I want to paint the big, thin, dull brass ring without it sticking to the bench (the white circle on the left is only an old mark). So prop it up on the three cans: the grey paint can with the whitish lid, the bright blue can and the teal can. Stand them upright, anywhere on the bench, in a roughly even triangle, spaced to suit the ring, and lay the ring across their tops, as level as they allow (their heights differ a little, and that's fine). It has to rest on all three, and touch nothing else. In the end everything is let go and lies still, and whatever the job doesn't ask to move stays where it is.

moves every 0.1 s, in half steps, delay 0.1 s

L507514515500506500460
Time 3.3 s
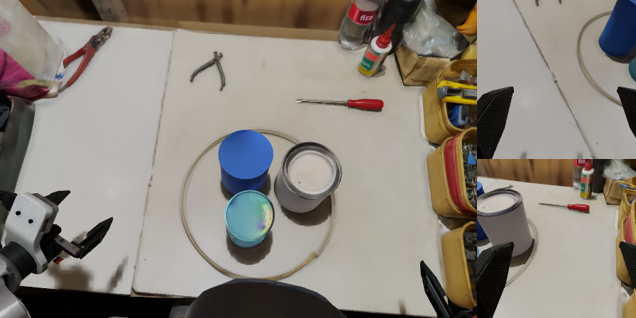C571 R575633255478525594598504521082e550638188 L439637275543559568586496449082e430632211

L515526529500514500460
L529552557502526500472
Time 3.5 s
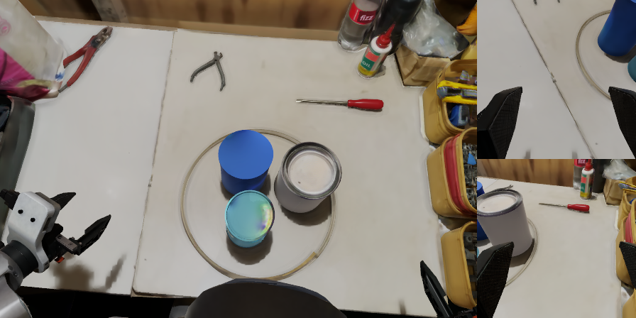C571 R575633255478525594598504521082e550638188 L440638276545559567585495447059e430633212

L538570578502536502491
L553584589504536501500e498514562
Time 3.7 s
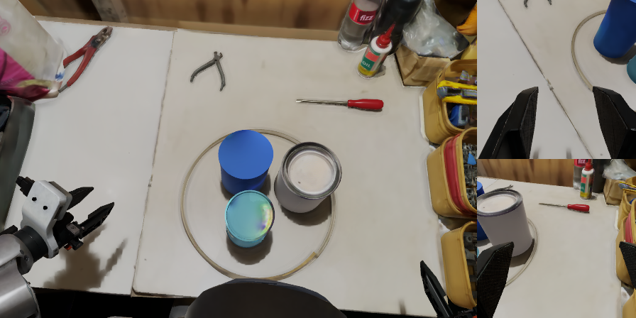C571 R575633255478525594598504521082e550638188 L442641279550558565582494442042e430634214

L563590586502534502500e503514569
L581586578502524502500
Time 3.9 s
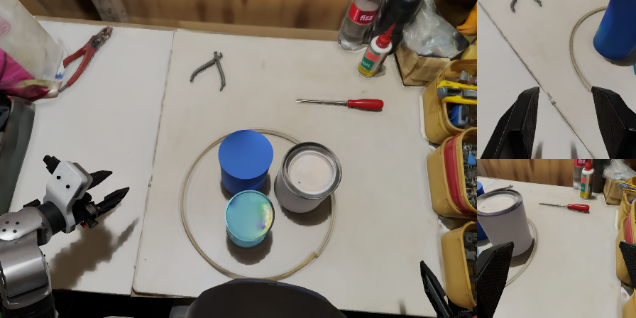C571 R575633255478525594598504521082e550638188 L447649290558556559573495432041e430636221

L592580573504516501500
L601574567504508501500
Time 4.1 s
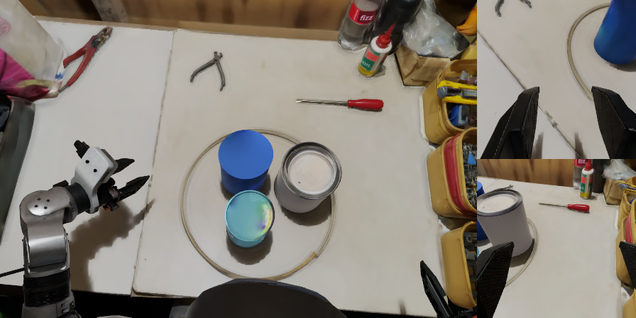C571 R575633255478525594598504521082e550638188 L455657297563555555569495427041e432638227

L605570564504504501500
L605564564505504503500
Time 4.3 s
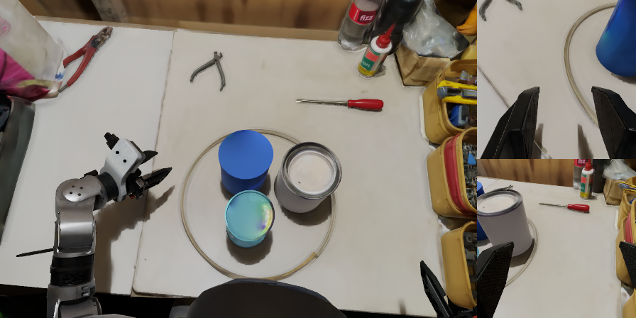C571 R575633255478525594598504521082e550638188 L464664303564554555567494426041e437642233

L600562563505506503500
L579550552505506503500
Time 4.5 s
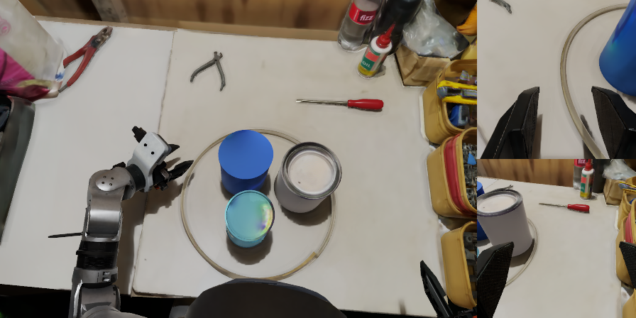C571 R575633255478525594598504521082e550638188 L473670309565554554567494426041e442644238

L558536540505506503500
L532514522507506503500
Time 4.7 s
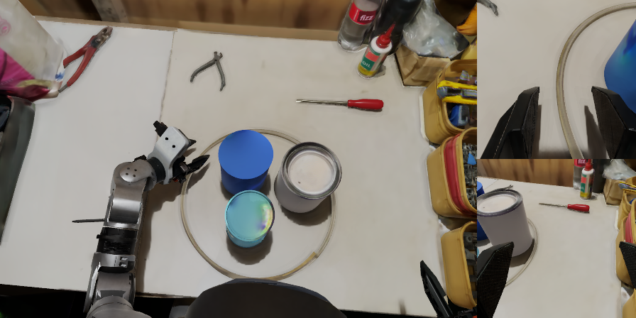C571 R575633255478525594598504521082e550638188 L479674312565554554566494425041e446645242

L517498513507504503500
L510488508506504501500
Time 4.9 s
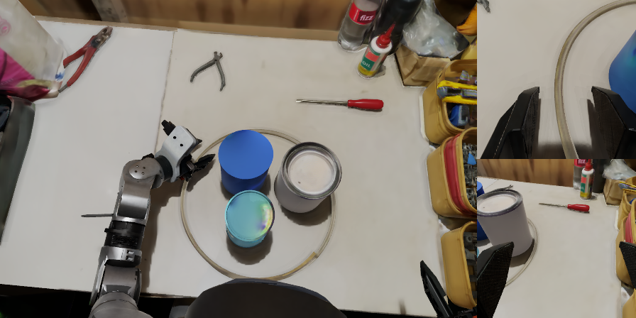C571 R575633255478525594598504521082e550638188 L481677314565555553566495425041e448646244

L510486508506502501500
L510486508506504499500
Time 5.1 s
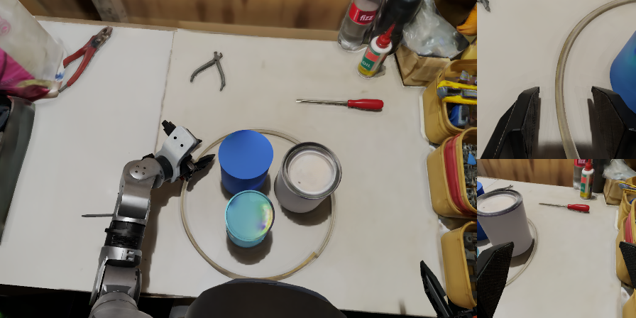C571 R575633255478525594598504521082e550638188 L481677314565555553566495425041e448646244

L510484510506504501500
L510486508506502499500
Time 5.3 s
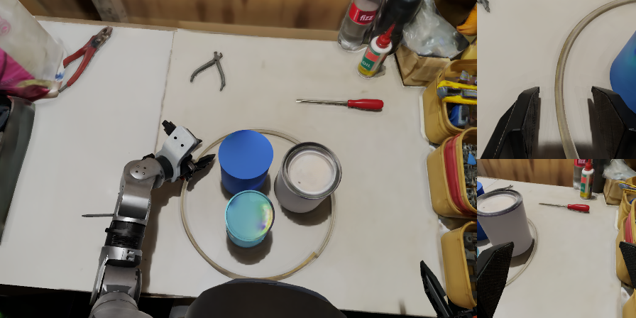C571 R575633255478525594598504521082e550638188 L482677314565554553566496425041e448646244

L505492503
L502494502
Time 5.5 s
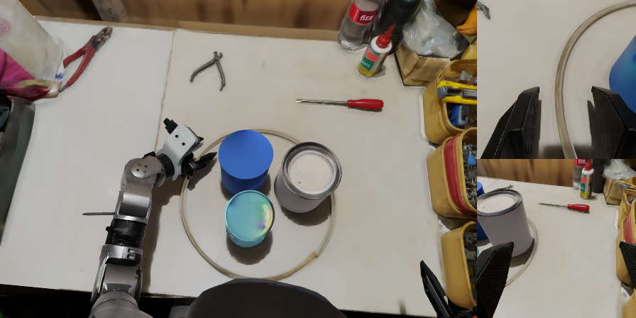C571 R575633255478525594598504521082e550638188 L482676315565554553565497424041e448645244

hold
hold
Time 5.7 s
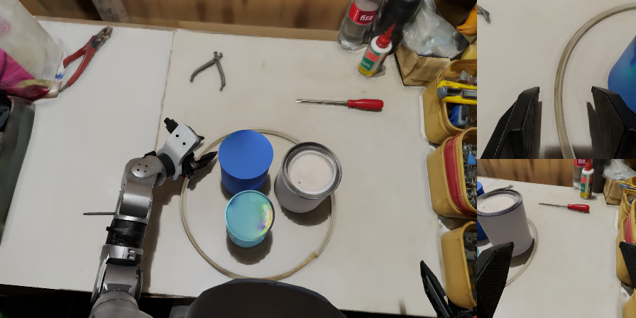C571 R575633255478525594598504521082e550638188 L483676315566553554565497424041e448645244

hold
L499512504
L497526507
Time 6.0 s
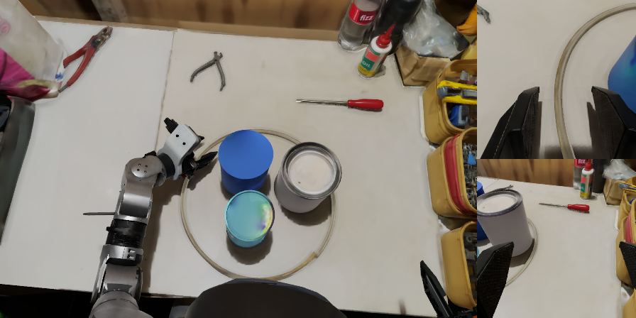C571 R575633255478525594598504521082e550638188 L483676315566553554565497424041e449645244

L495536507
L497534505
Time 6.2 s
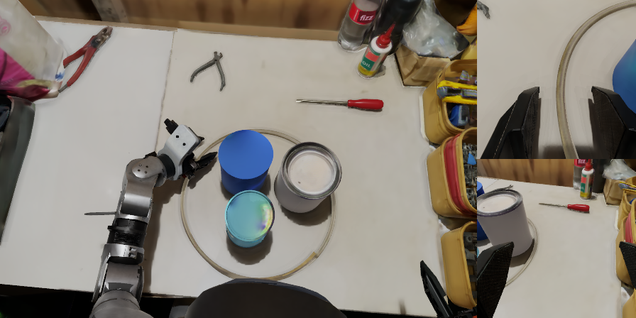C571 R575633255478525594598504521082e550638188 L482678315565553554565497424041e449645245

L500532502
L502530500
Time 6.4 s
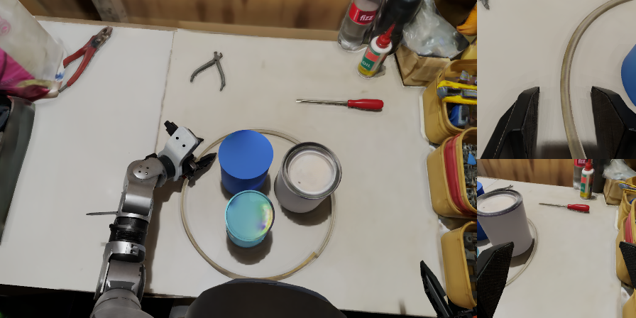C571 R575633255478525594598504521082e550638188 L482681316565553554566497425041e450645246

L502518500500502502460
L499516496497502503460
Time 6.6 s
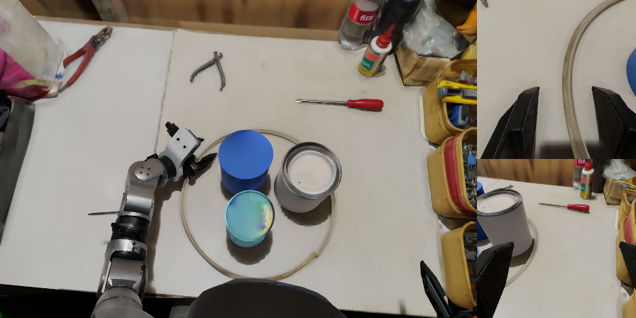C571 R575633255478525594598504521082e550638188 L482682316566552555565498424040e450645246

L502514491494502501475
L500514492494502501494
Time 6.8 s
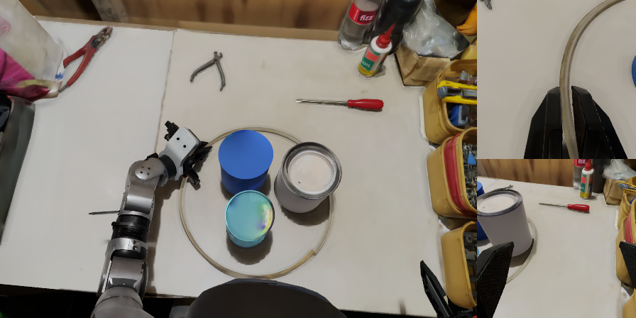C571 R575633255478525594598504521082e550638188 L482682317565551556566499425008e451645247

L500514492494502501494
L500514492494502501494
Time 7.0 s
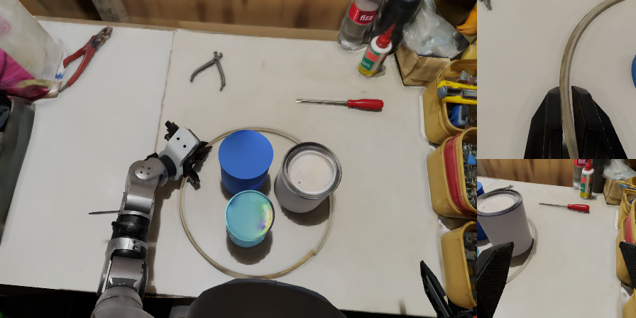C571 R575633255478525594598504521082e550638188 L482682317565551556565499424008e451645247

L500498492494500501494
L500482492494500501494
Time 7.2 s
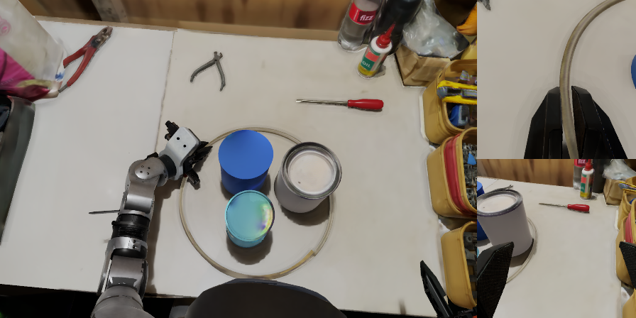C571 R575633255478525594598504521082e550638188 L482682317566551556565499424008e450645247

L512458497
L522436505
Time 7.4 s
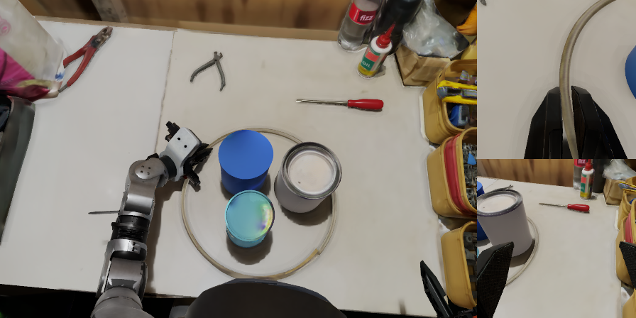C571 R575633255478525594598504521082e550638188 L482682316565553554565497424007e450645246

L527430512
L523436513
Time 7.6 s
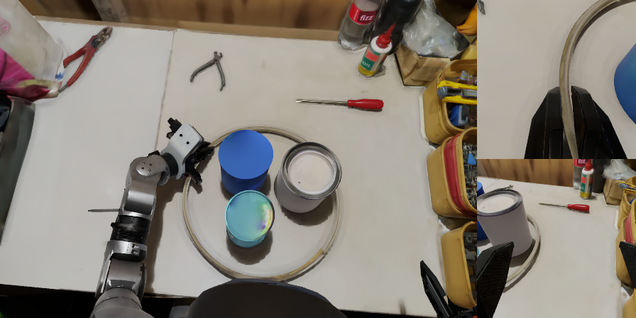C571 R575633255478525594598504521082e550638188 L483679315565555553565496424007e450645246

L515456511506500499494
L509470510506500501494
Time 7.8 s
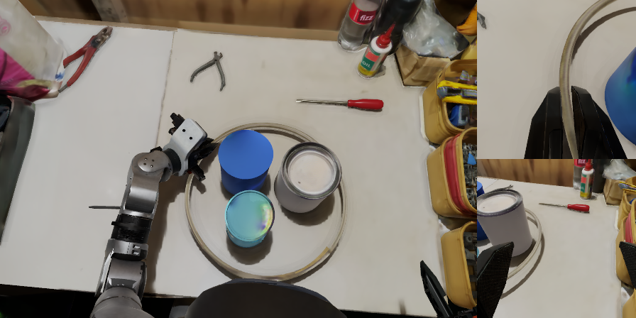C571 R575633255478525594598504521082e550638188 L486674316565555553565496424007e450645246

L504480509506500501494
L502482510506502499494
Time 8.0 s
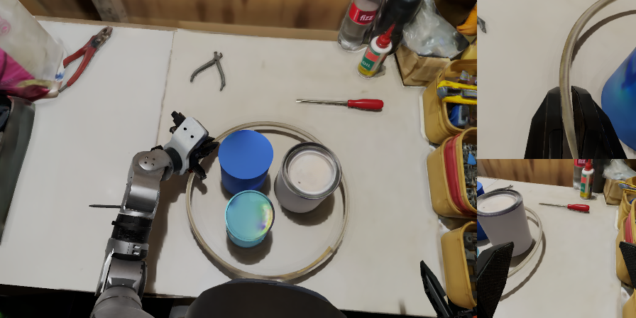C571 R575633255478525594598504521082e550638188 L486673316565556552565495424007e450645247

L502480510508502498494
L502482510508500498494
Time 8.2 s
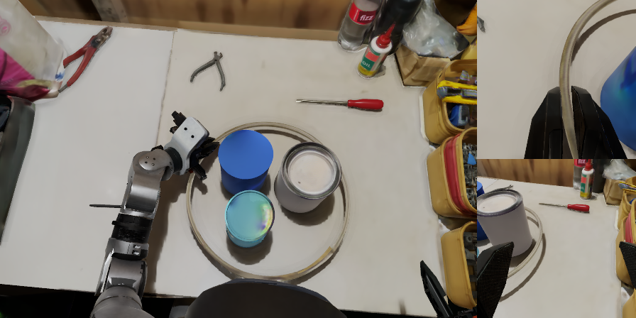C571 R575633255478525594598504521082e550638188 L486673316564556552565496424007e450645247

L502486508506500499494
L501490506
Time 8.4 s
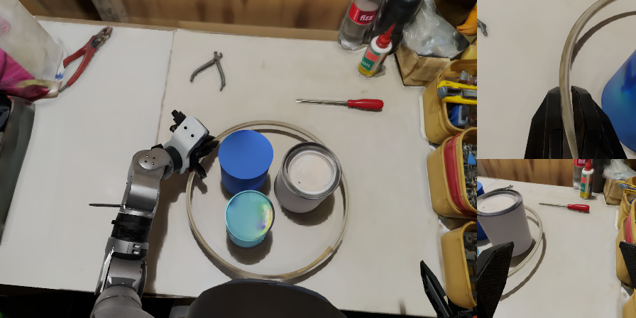C571 R575633255478525594598504521082e550638188 L486672316565555553565497424007e450645247

L501494504
hold
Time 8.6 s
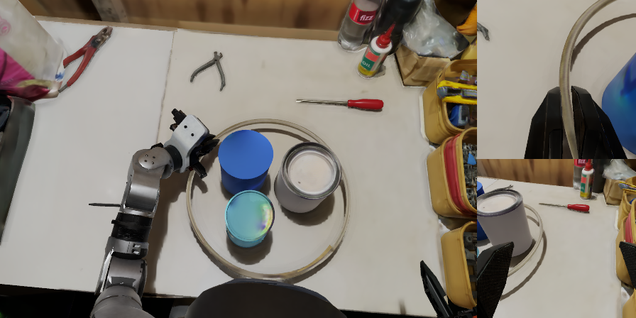C571 R575633255478525594598504521082e550638188 L487671317565554553565497424007e450645247

hold
hold
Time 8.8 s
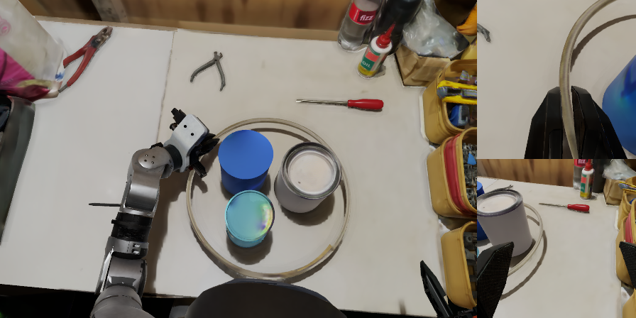C571 R575633255478525594598504521082e550638188 L487671317565554554565498424007e450645247

hold
L500482500
L500466500
L500434498
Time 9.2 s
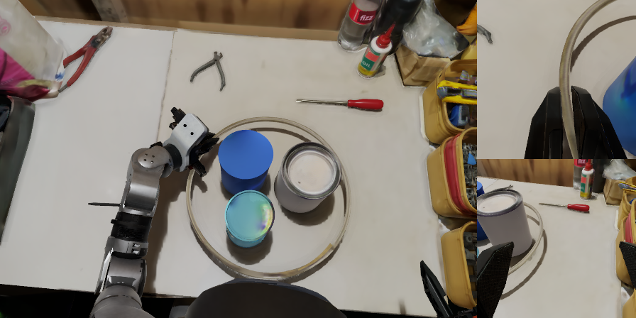C571 R575633255478525594598504521082e550638188 L486670317565554554565498424007e450645247

L502412498
L501396496
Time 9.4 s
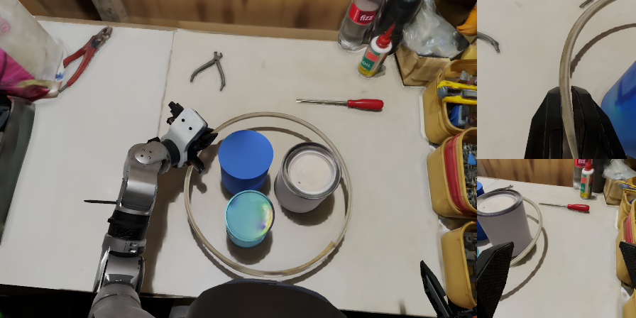C571 R575633255478525594598504521082e550638188 L486665318564554554565499424007e449644248

L501396494
R491484512497494497500e519486494 L496408493
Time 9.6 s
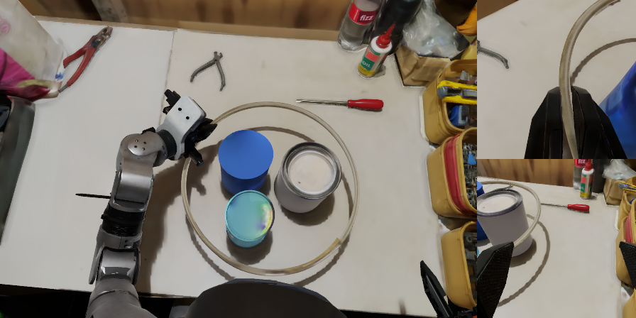C571 R575633255478525594598504521082e550638188 L486653318564553555565500424007e448641253

R483470524496488493500e539478499 L496420493
R456454551491468486500 L470442493
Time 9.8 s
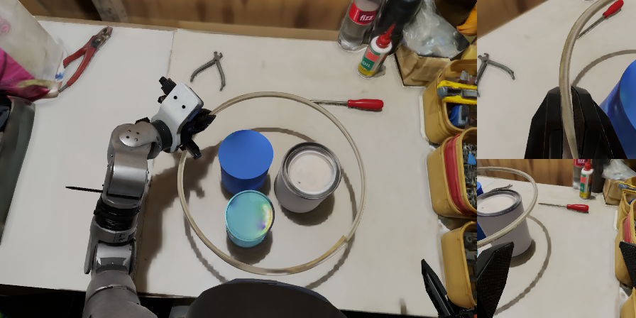C571 R574632256477526594597503523082e552637188 L486644318564553555565500424007e447637256

R442448569487456480500 L443458492
R427476574484446475500 L404478493
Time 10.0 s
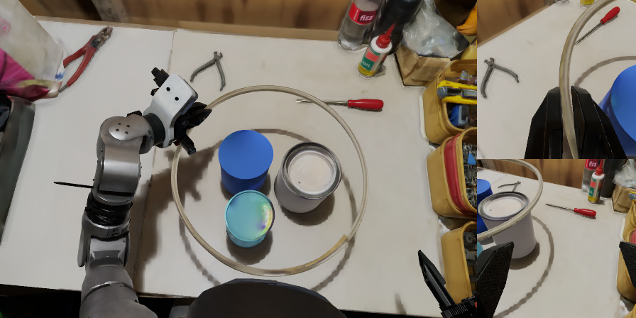C571 R571627261469530590594498533082e559634190 L483638318564554555565500424007e444634258

R423512569484446475500 L382488494497496497494
R419562559485458481500 L366498496499490496494
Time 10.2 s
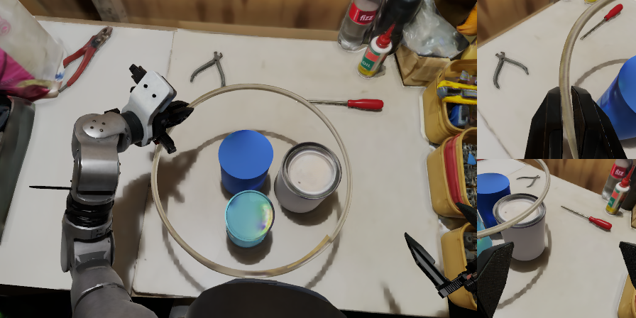C571 R563624268457537582586492550082e568630196 L474637317564555554565499424007e439632256

R422590553488472482500 L363496494501488496494
R420614537494494491500 L361500493501484496494
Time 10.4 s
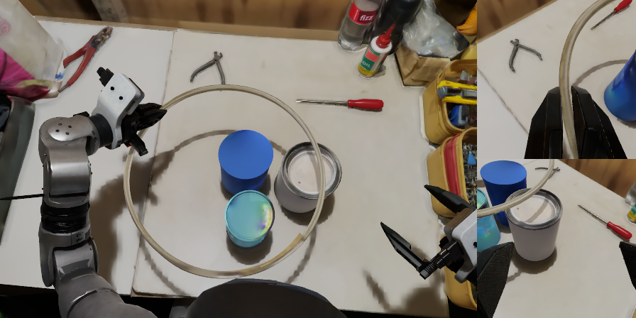C571 R556630274449543574579489560082e570629200 L462637317562555556568499426007e434630252

R422618526501508494500 L358500489501482496494
R425620515508526498500 L357500485501478496494
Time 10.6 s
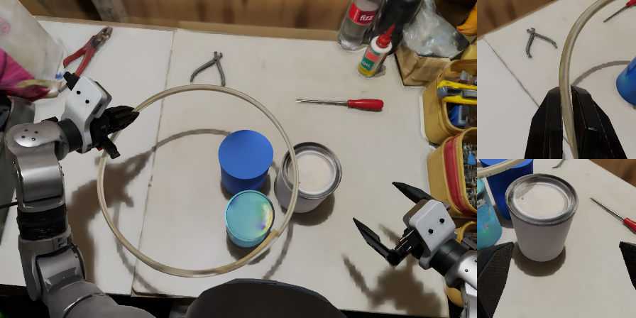C571 R549641277450546573579490561082e567633200 L450638316560555559571498430007e431628249

R428616510512536497500 L356500481502474498494
R431608503518546498500 L363498476502470498494
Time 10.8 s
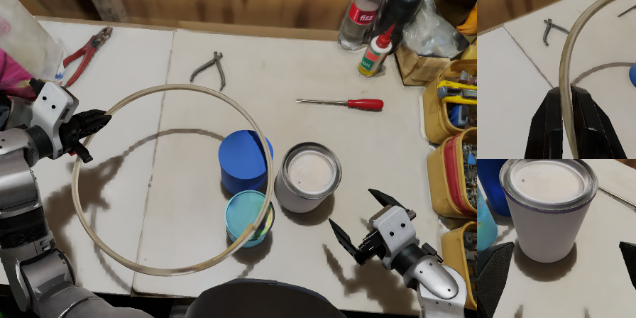C571 R544653277457545578585491552082e559638196 L438638315556554562575498434007e428627246

R434602500522550497500 L369498472502468500494
R446576498520540498500 L398496476502472500494e478472474
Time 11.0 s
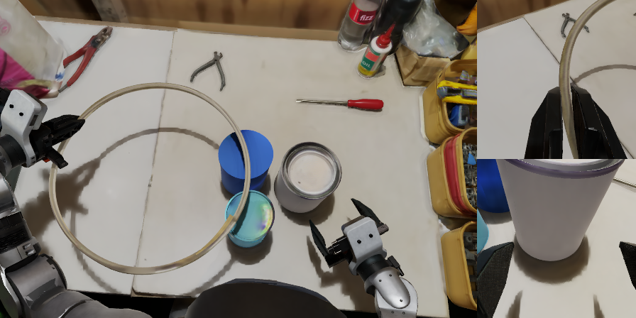C571 R539664277471543586593490536082e549641191 L427638313551553567581497441007e426625244

R454550498518528496500 L424496480500478500494e481472478
R469518501512512497500 L460494488502488498494
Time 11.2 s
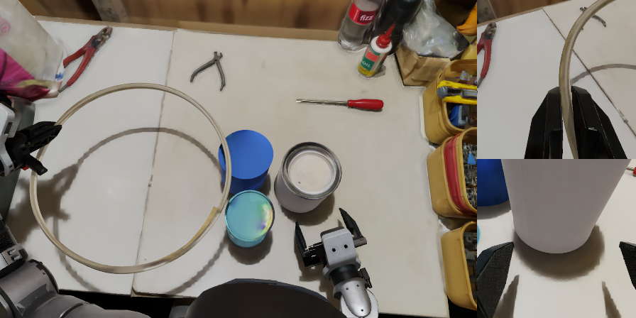C571 R536670276482540590596488525082e541642189 L419639311546554570584498446007e425623242

R480502502508502498500 L483494496502494498494
R486492503 L491496498
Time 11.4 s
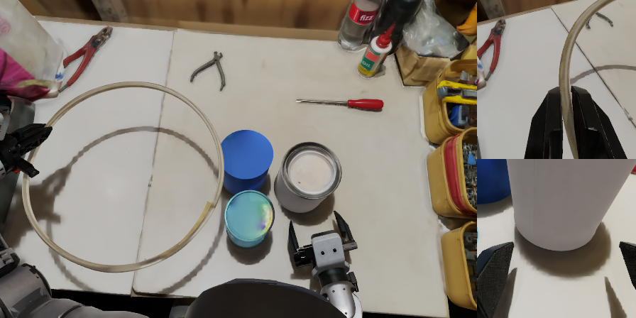C571 R534673276488537592597486518082e538642188 L415638310543554572586498450007e423621241

R488492503 L491498496
R488492503 L491498496
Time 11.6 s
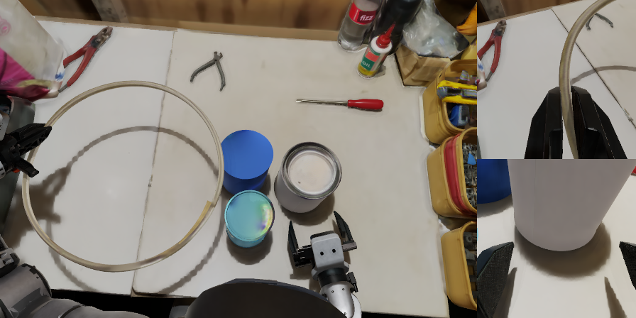C571 R534673276488536592597485518082e538642188 L415638310543553573587498450007e423621241

R488492503 L493496497
R490492502 L495498497
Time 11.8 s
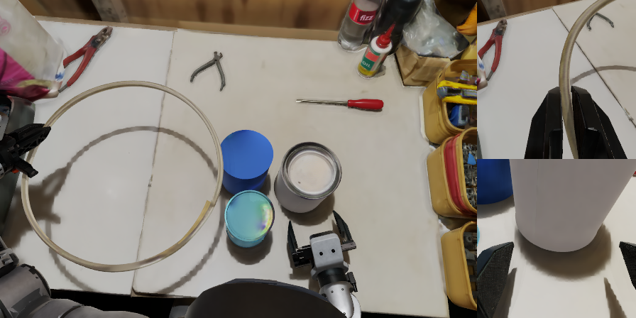C571 R534673276488536593597485519082e538642188 L415638310543553573587498450007e423621241

R495494503 L495498497
R497496503 L498500498
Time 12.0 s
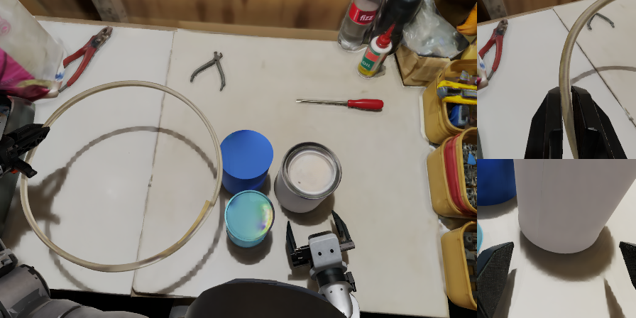C571 R533673276487535593597485519082e538642188 L414638309543553573587498451007e423621241

hold
hold
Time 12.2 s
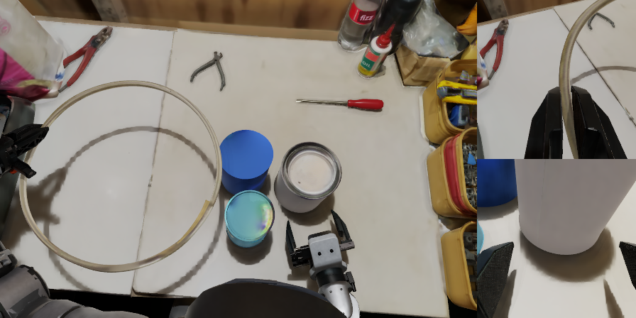C571 R533673276487535593597485519082e538642189 L414638309543554573587498451007e423621241

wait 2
R496500517
R492500537500504500500
R495504548
